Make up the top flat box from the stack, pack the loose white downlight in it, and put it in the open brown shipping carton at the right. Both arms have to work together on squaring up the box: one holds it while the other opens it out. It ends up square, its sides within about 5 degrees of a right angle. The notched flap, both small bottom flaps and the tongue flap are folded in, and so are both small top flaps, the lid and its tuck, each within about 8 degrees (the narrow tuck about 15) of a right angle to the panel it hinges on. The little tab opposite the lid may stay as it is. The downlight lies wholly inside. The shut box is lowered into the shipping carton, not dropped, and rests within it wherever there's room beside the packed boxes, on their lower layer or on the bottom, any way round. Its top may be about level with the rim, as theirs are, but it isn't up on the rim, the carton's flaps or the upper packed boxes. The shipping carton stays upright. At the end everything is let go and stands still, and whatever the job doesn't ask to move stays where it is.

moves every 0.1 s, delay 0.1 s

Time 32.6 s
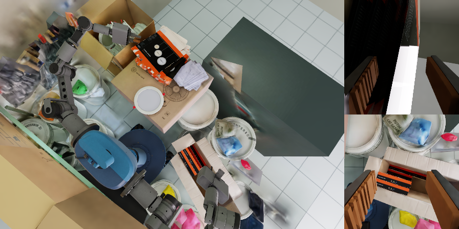C577 R551729239529588538575504434037 L454751429595529488530405504038

L506503494500500500487
L505501496
L503500497
L502500499500500500474
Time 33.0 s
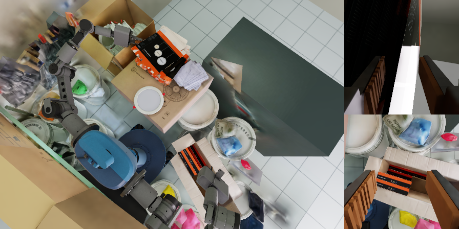C577 R551729239529588538575504434037 L456752427595529488530405504026

L501500500500500500475
L500500500500500500495
L500501500500500500495
L500501500500500500495
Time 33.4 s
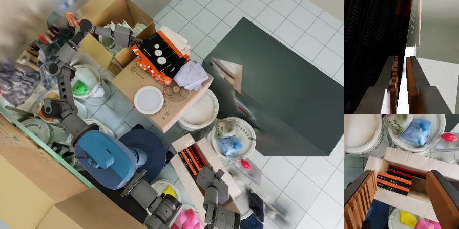C577 R551729239529588538575504434037 L456752427595529489529404504006

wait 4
R500498506503501501500 L500494500500500499495
R499496513506503502500 L500489501500500498495
R498493524511505502500 L501481501499500495495
R497491532515507503500 L502473502499499493496
R494489533515507504500 L501471502499499493497
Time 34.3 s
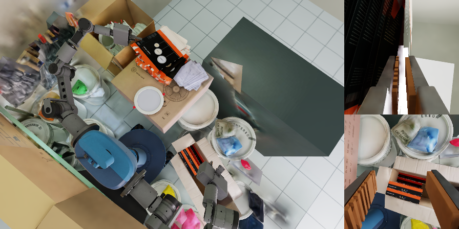C577 R550726249529582550569518430037 L456744428597522489523403505003

R493487532515506505500 L501472502499500493500
R492486531516505506500 L503471497499500494500
R491485530516505507500 L506471490499500496500
R489484529515505508500 L511471477499501500498
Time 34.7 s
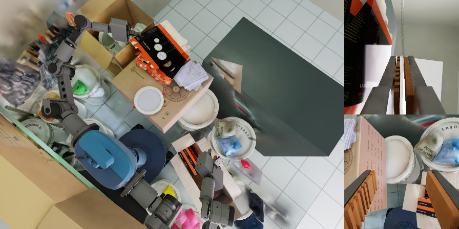C577 R547720263527570566559542431037 L458732426598514489515401507003

R488483529515504508500 L515471465498502503498
R486482527516504509500 L514471461499502503498
R485481526516503510500 L513471460500502503498
R484480524515502511500 L511472459500501503498
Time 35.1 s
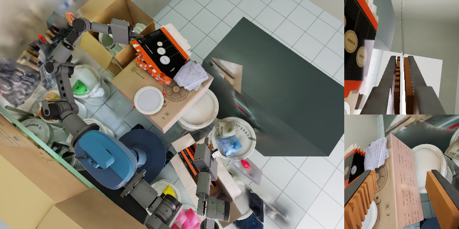C577 R541711276523556580547565441037 L463720410597519486520402510003

R483480523515502512500 L509472458501500503498
R482479521515501512500 L507473458
R481478520515501513500 L506474457502500501498
R480478518514500514500 L504475456
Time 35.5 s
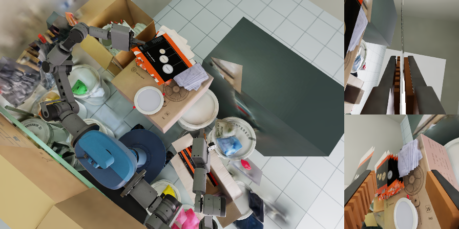C577 R533702286516539591531585458037 L467708392597522486523403509003

R479477516514499514500 L503476455502499501498
R478476514514498515500 L501478455503498500498
R478476512513497515500 L500478453504499499499
R478476510512497516500 L498481453503499498499
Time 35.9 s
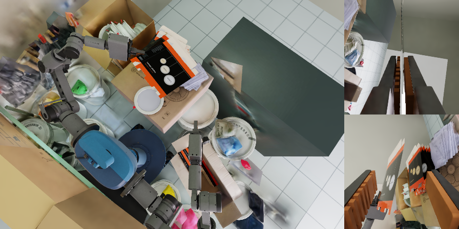C577 R523691292506521598510597478037 L467698372597523489524403507003

R477476508512496517500 L497482453503499497498
R480479506511496514500 L496487457503500498499
R483481504509496512500 L496491462503500498499
R487487502506497509500 L496493473503500498499
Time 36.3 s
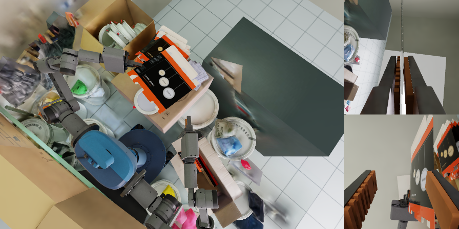C577 R514681295497505600488599495037 L466692353598520491520402504003

R492492501504499506500 L497495483
R496496501502499503500 L499498492
L500500497
hold
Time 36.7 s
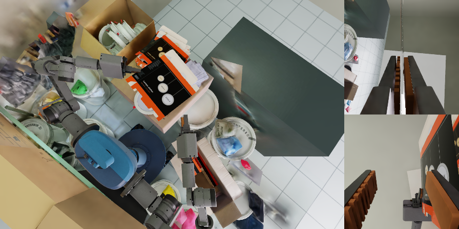C577 R512680295495501600483598498037 L465691349598519491519402502003

hold
hold
R498511507
R495522513501500501500
R494525515
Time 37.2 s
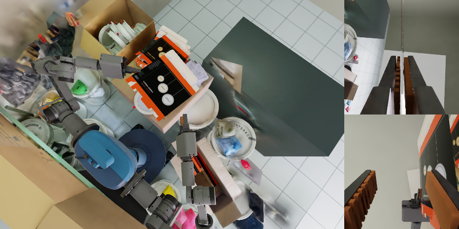C577 R510684298494501600481598498037 L465691349598519491519402502003

R494525515
R493527521
R493529527
R493520534
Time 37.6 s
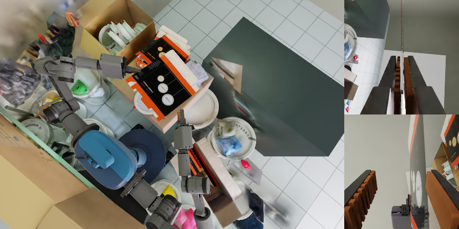C577 R508696307495500600480598499037 L465691349598519491519402502003

R494509540
R495505537
R495504531
R497502522500499500481
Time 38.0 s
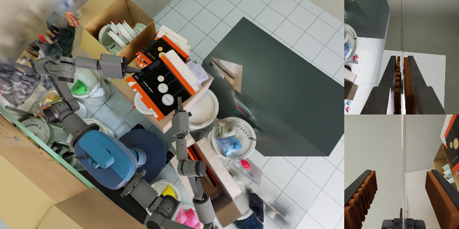C577 R507698323495500600481598499037 L465691349598519491519402502003

R498501514500499500481
R499500506500500500477
R499500501500500500481
hold
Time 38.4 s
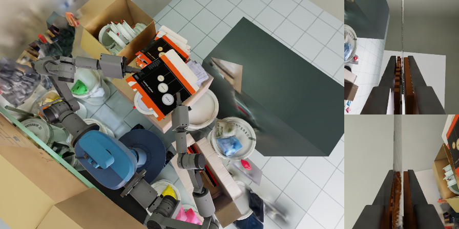C577 R507698326495500600481598499003 L465691349598519491519402502003

hold
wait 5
L500500500500500500528
L500500500500500500528
L500499501501500499508
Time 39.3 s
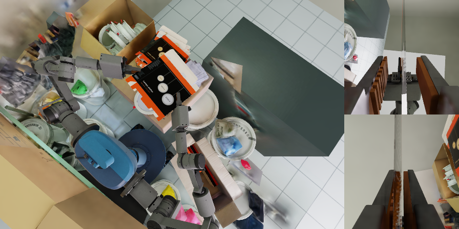C577 R506698326494500600481598499003 L465691349598519491519402503030

hold
hold
hold
L516502508498504499518
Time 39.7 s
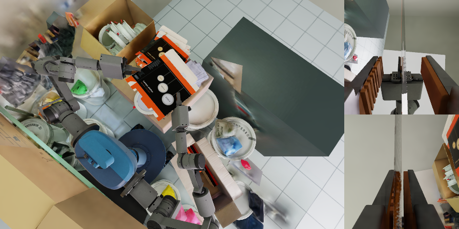C577 R506698326494500600481598499003 L465691348598518491519402502030

L532503516495509497518
L536504517494511497500
L536504518493510497500
L526500504491505495500
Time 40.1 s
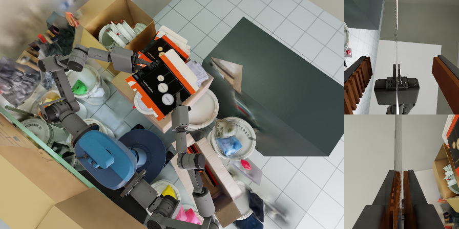C577 R506698326494500600481598499003 L480692356596512475514401506048

L516495489491500494500
L511495488493498494500
L509496491495499495500
L506498493498500498500
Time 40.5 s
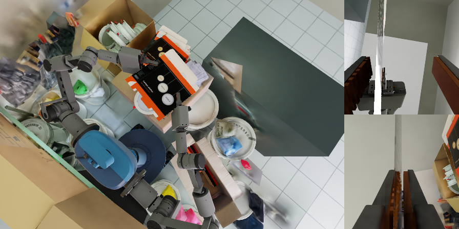C577 R507698326495500600480598499003 L485689352597501476505402517048

L504500495
L502501497
L501501498
L501501497
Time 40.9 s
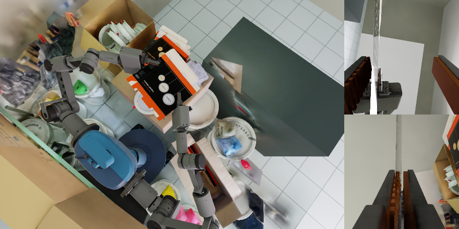C577 R507698326495500600481598499003 L486689352597500477504402518048

L500501497
L500502498
L501502498
L500501497
L500501497
L501502498
L500502498
L500501497
L500501497
L500502498
R498502500497499497514 L500505497506501505500
R498504501494498495511 L500508496512503510500
R496503501492498495517 L501502497503501503500
R496503502490498493514 L501496498492499494500
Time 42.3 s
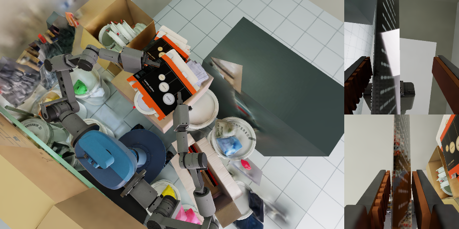C577 R507700326494509599488599491026 L486690351597508475511401510048

R496498503494498496540 L500498499495499495500
R497494502499499500537 L500500500
R499488503505501505512 L499503500505501504500
R500482504511503509500 L499506500510502509500
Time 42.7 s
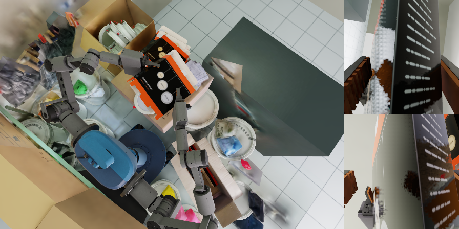C577 R505697328492511599488599489067 L486691350597507475510401512048

R499485504509502506500 L500505499508502508500
R499488505506501503500 L500503499505502505500
R500493503503501502500 L500502500503501502500
hold
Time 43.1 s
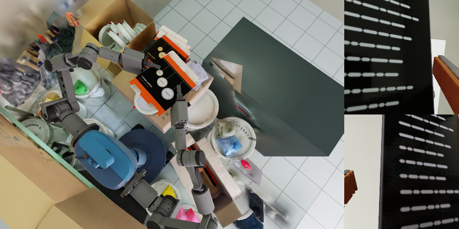C577 R505692329494500600481598499067 L486693350595517474519402502048

hold
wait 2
R503499497 L500498500
R505499494 L500496500
R505499494 L501494500
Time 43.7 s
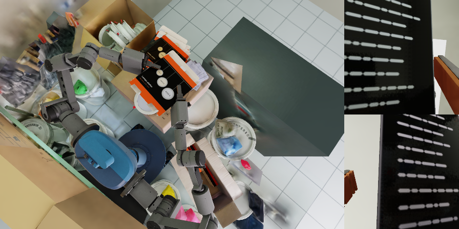C577 R506691328494500600481598499067 L486692350595518474519402502048

R504499495 L501493500
R502502497500500501474 L501495500
R500505499500500500474 L501496500
R499506500500500500493
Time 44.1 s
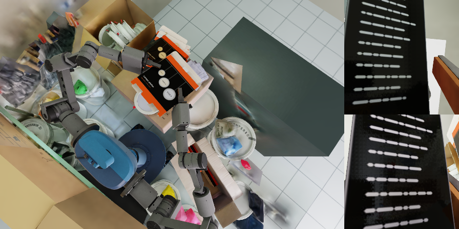C577 R507692327494500600481598499044 L487690350595518474519402502048

R499506500
R498503502
R496500505
R497499503
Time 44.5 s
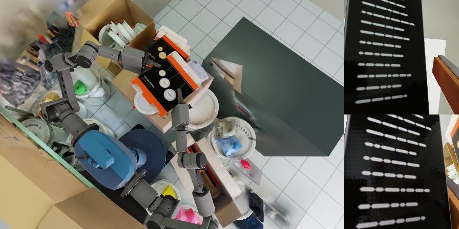C577 R506693328494500600480598499043 L487689350595518474519402502048

hold
hold
hold
R497500503
R495499506
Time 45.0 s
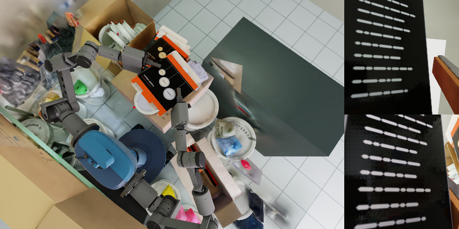C577 R505693328494500600480598499043 L487689350595518474519402502048

R495498507500500499525
R495497506500500499525
R495496505500499500505
R496496505
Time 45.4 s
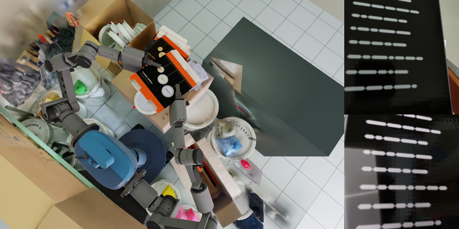C577 R504692331494500600481598499068 L487689350595518474519402502048

R496497505
R496498505
R496498505
R496498505
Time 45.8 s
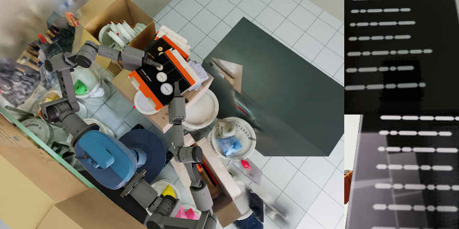C577 R503691333494500600481598499068 L487689351595517474518402502048

R496499504
R495500503
R496500501 L500501498
R497499501 L500502498
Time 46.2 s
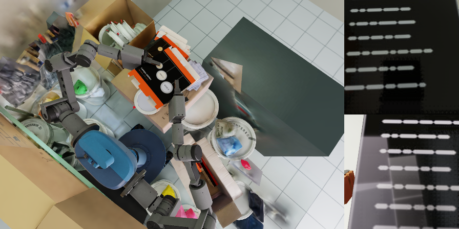C577 R503690334495500600483598499068 L486688352595517475518402501048

R497499500 L501502497
R497500500 L501501497
R497500500 L500501497
R497500500 L500502497
R497500500 L501502497
R497500500 L501501496
R497500500 L500501497
R497500500 L500501497
R497500500 L501502496
R497500500 L501502497
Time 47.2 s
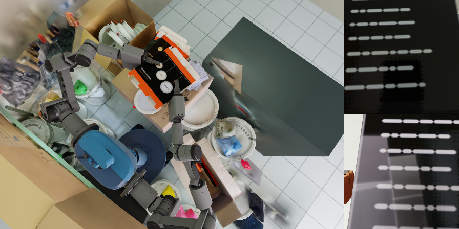C577 R503690335495500600483598499068 L486688352595517475517402501048

R498500500 L500501497
R498499500 L500502497499500501480
R497499500 L500504497499500500480
R497500500 L500503497499501500488
R497500500 L500501497499501501488
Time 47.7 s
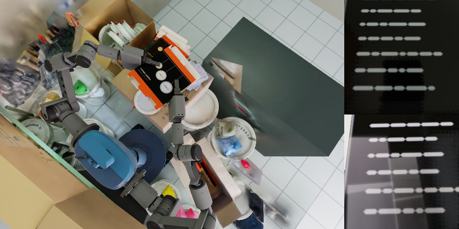C577 R503690335495500600482598499068 L486689352596517476517402501041

R497500500 L501501496499500501488
R498500500 L501502497
R497500500 L500502497
R497500500 L500501497
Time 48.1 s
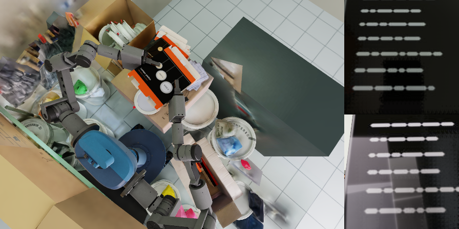C577 R503690335495500600483598499068 L486689352595517476518402501041

R497500500 L501501497
R497500500 L501502497
R497499500 L500502497
R497500500 L500501496
R497500500 L501501497
R497499500 L501502497
R497499500 L500502497
R497500500 L500501497
R497500500 L501501497
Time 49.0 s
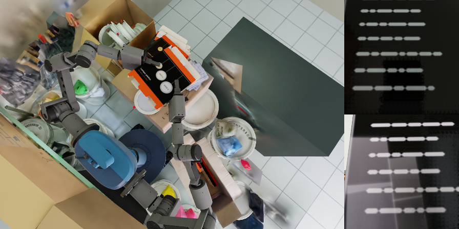C577 R503690335495500600483598499068 L486689352595517476518402501041

R500504493499498503500 L502505497498499502490
R502509486498497504500 L503510497498498504490
R509516474498495507500 L505515500498495507490
R516523464497494509500 L506519502498493510490
R520523462496495510476 L506519503498492509490
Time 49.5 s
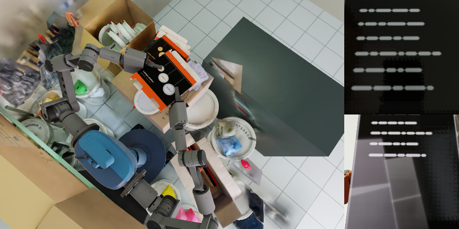C577 R504698324487503599475596493068 L488696351594527481529404507041

R520521463496496510476 L506518505498491508490
R517516466495500509493 L505516506499491508490
R515513467493503507500 L504514507498491507490
R515509470492502503500 L504512508498490506490
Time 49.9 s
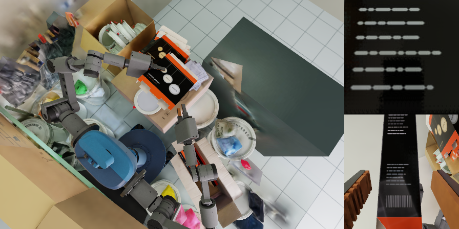C577 R511706309485510598463592485045 L490703354592537493538409515041

R516505473492502502500 L503510509498489505490
R509505482493502502500 L502508509499488504490
R501505491493501501500 L502508509499488504490
R501502492493500498500 L502505510499488502490
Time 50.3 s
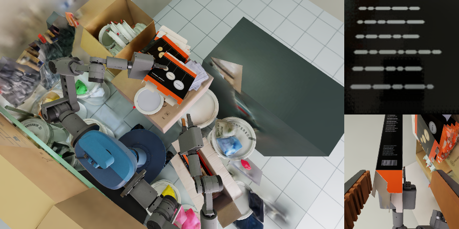C577 R515709301486521597460588475044 L492707358589544508541412526041

R502498491493499496500 L501501510499488500490
R504496491494499497500 L501500508499489500490
R504496492495500497500 L501500507499491500490
R504497494496500497500 L500500505500494500490
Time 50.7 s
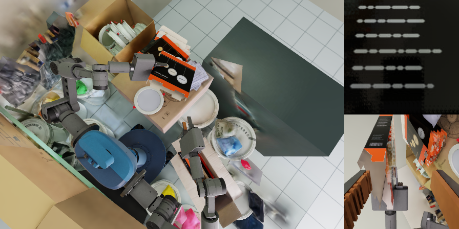C577 R517707297487531594465587467044 L492708361587544522536413534041

R503498496497500498500 L500500504500496500490
R501499498 L500500502
hold
hold
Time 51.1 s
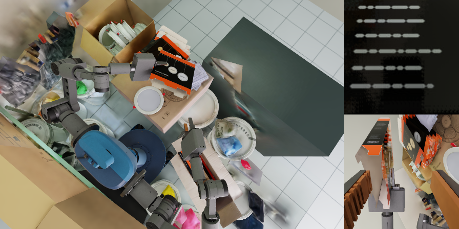C577 R518707296488533593467587464044 L492708362586544525535413535041

hold
R496507511501499500460
R492514523502498501460
R484510530501499501483
